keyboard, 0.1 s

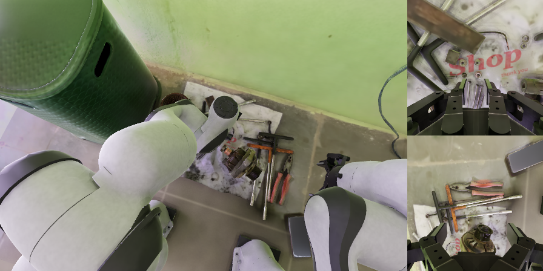R 326 586 -7, 1 100 3, -34 3 -94, 85. L 54 835 190, -2 100 1, 82 2 -57, 25. Camera 921, 0 98 21, 100 0 0

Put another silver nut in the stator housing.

L> d1 f5 x1
